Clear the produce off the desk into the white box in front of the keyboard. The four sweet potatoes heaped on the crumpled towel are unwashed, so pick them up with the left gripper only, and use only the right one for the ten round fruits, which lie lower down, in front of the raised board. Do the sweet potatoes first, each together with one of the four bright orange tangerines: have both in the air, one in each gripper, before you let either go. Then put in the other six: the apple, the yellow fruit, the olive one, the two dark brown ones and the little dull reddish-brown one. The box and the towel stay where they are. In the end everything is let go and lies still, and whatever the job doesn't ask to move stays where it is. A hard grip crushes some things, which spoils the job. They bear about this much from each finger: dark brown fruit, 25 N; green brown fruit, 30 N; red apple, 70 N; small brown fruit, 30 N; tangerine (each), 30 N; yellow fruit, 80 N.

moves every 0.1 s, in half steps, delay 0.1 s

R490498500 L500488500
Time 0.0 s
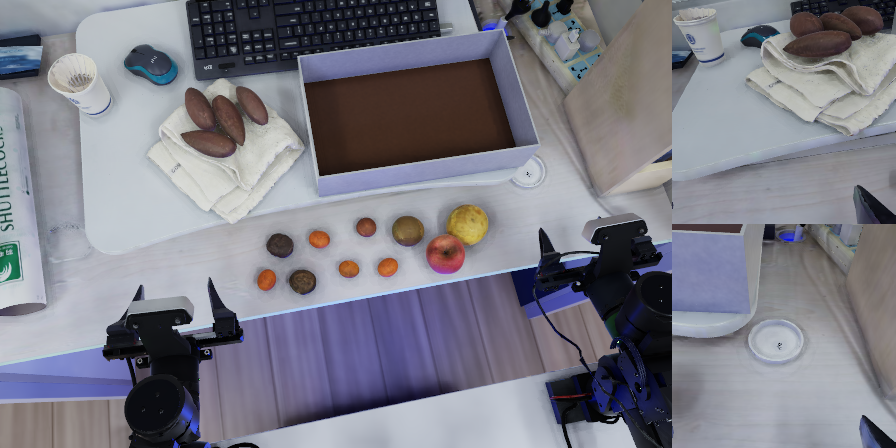C572 R590681309490535593599495513088 L449672283481523596598513516088

R478496500498500502500 L500474500
R441484500491498503500 L499440506493496491500
R411470499487494504500 L498416510485492483500
R381466498482492501500 L499404530474484471500
R365474497478490496500 L503410545466480464500
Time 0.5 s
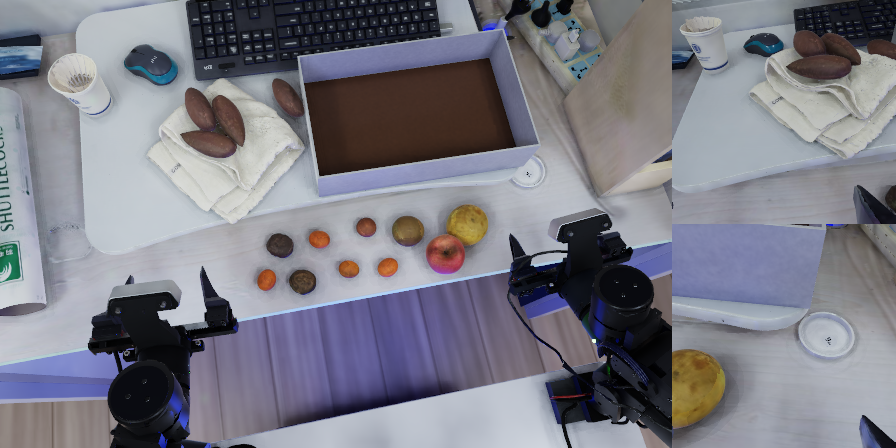C572 R575680307483545588597495522088 L449659285481531593598508518088

R351488491477488492500 L507430568458474458500
R352498487477488490500 L511448581457472456500
R353510479478486488472 L513476593453470454462
R354516473478484486472 L514490600453468454462
R355516471476484484482 L511514601453466454475
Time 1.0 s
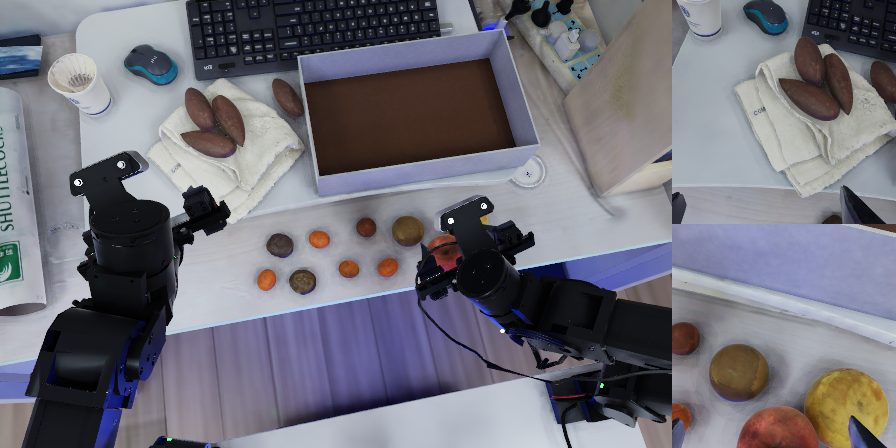C572 R535680304476565572592491539063 L451642310480569570590485541056

R355514471474482485500 L510528599453464454494
R355514469472482485500 L507544588453462454500
R355514467470480483500 L505552580453462456500
R358516466468480483500 L503560563452464457500
R360518464468478483500 L504564551454464460500
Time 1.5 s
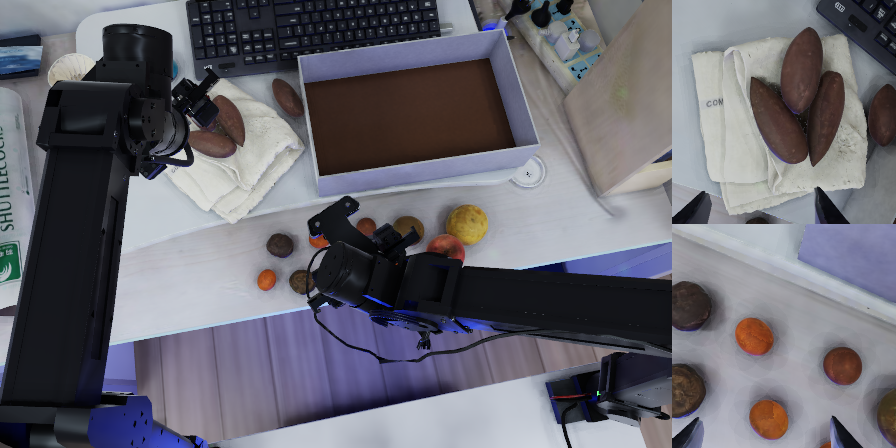C572 R501683299474580555584491553060 L451650334491591540570477568051

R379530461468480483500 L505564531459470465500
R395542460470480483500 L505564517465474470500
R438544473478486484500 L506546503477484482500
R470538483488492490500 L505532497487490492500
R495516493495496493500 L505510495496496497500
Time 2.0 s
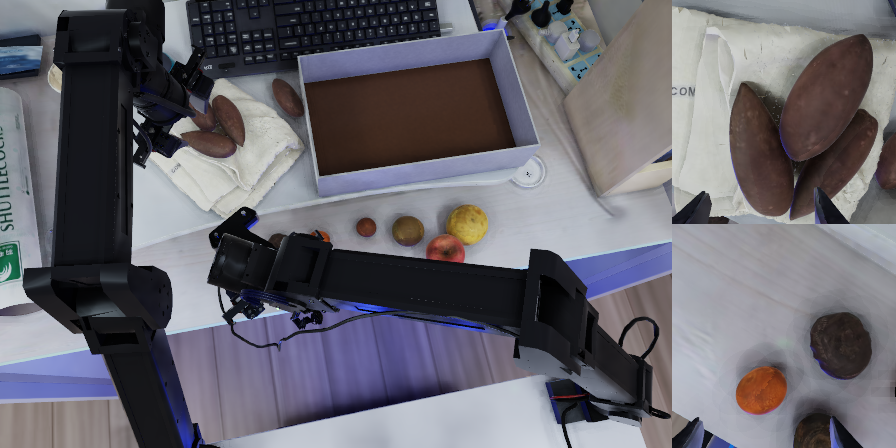C572 R475692293477592533576495565060 L450665343507599515549483585051

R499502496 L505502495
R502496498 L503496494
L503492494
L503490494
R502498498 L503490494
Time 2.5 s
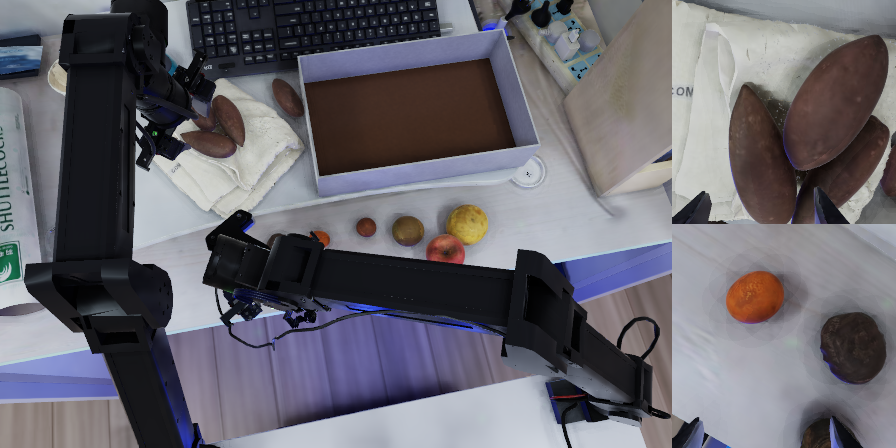C572 R475693293479592532575495566060 L450667343507599515548484586051

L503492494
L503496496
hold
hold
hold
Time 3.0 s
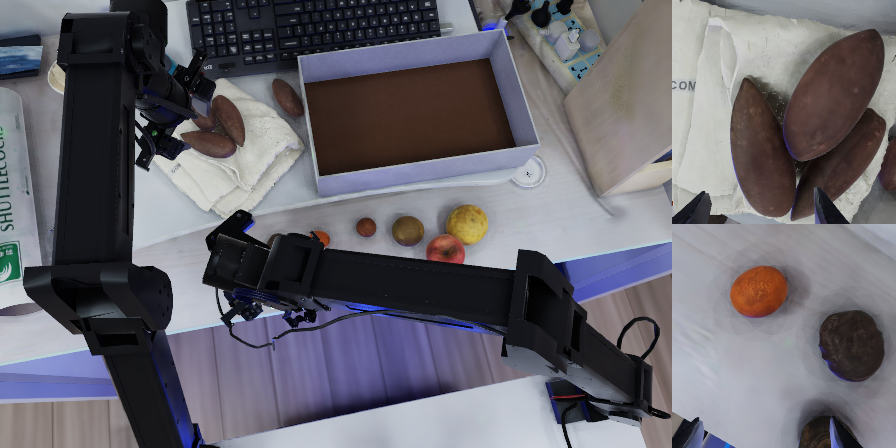C572 R475693293479592532575495566060 L450666342507599514548484586051

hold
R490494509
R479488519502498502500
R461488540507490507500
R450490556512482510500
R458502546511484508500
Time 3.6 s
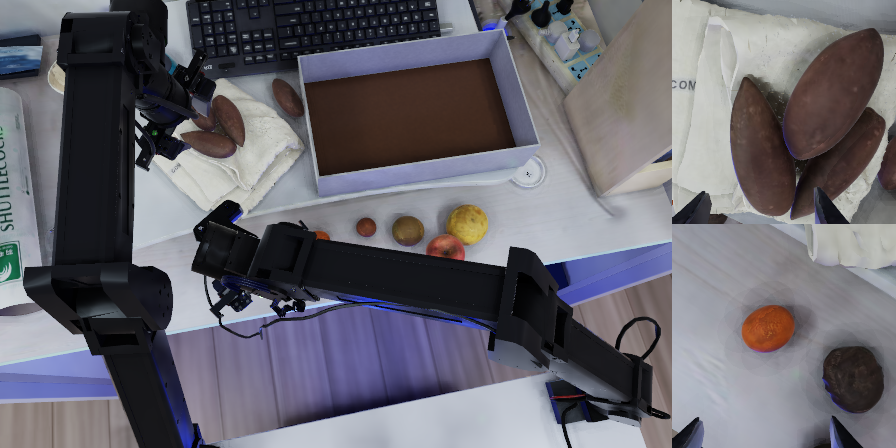C572 R468691299474591533572495570060 L450665342507599515548484586051

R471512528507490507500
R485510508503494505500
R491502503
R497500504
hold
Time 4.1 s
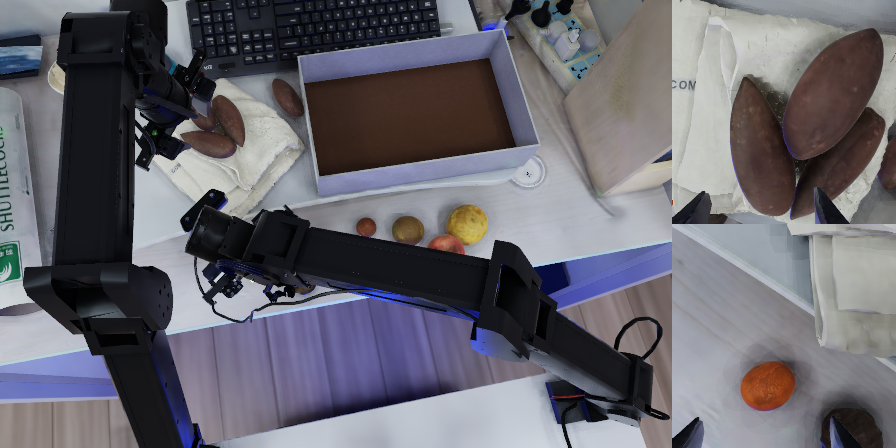C572 R465693302470589535568495573060 L450665342507599515548484586051

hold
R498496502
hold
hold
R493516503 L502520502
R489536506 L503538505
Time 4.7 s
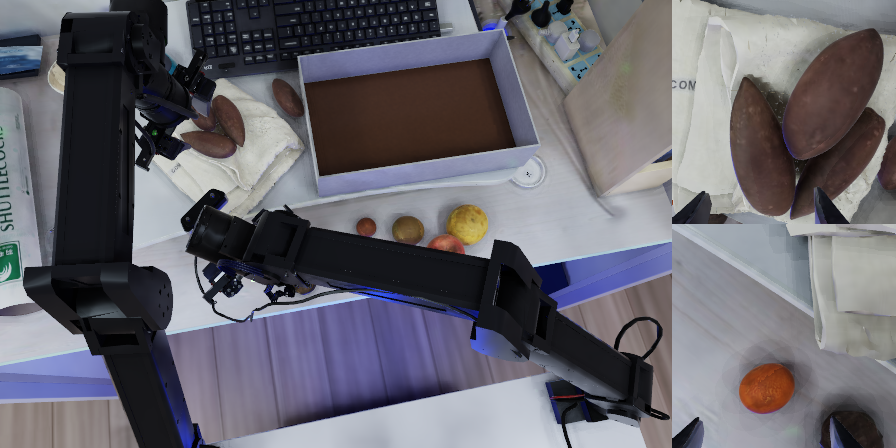C572 R465693303469589535568495573060 L450666342507599514548484586051

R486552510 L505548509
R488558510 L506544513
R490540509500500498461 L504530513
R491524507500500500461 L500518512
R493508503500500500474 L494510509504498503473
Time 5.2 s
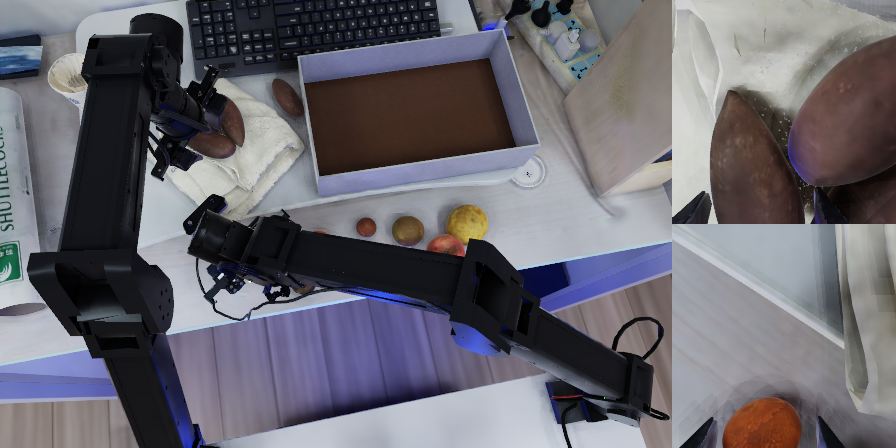C572 R463703304470589535568495573038 L452676343509599513549484586051

R496504501500500500492 L493506507504498503473
R498504500500500500494 L491504503502498502485
R500504500500500500494 L493502503502500502486
R500502500500500500494 L493500503502500502486
R500502500500500500504 L493500503502500502486
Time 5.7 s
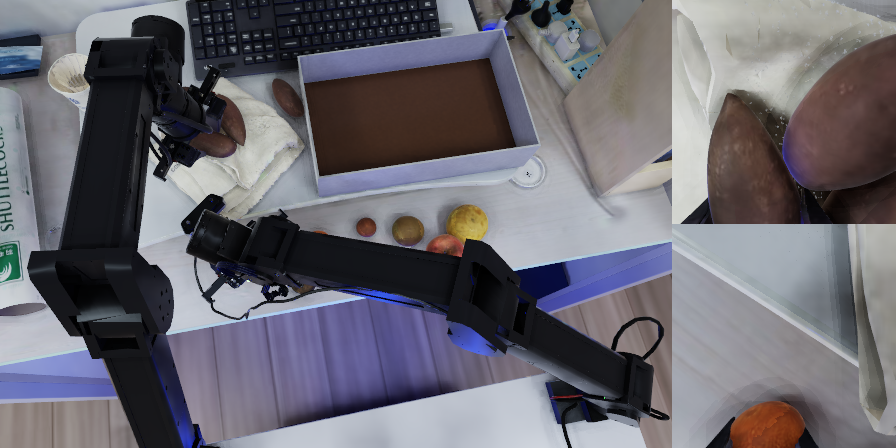C572 R462703305470589535569495573027 L453677343509599514548484586039

L493500503
L496500501
L496500501
L496500501
hold
hold
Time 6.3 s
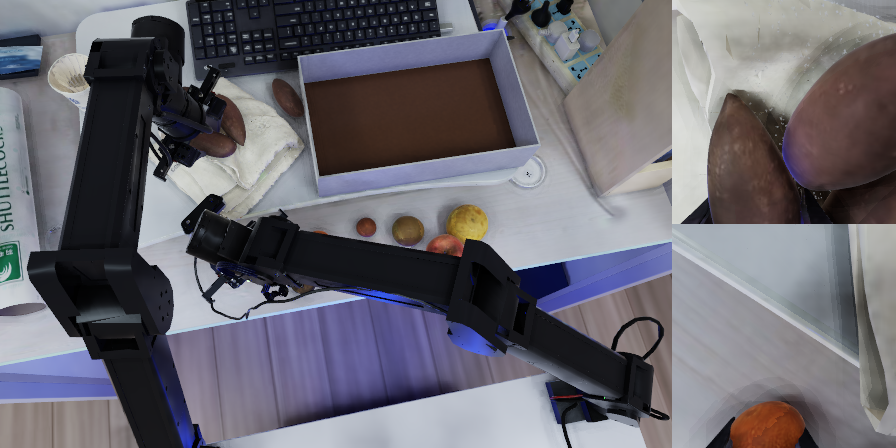C572 R462704305470589535569495573027 L453677343509599514548483586039

hold
R508482499 L498500500500500502504
R514464500500504498500
R545424508501512496500 L500492500
R572390518505520497500 L500486500
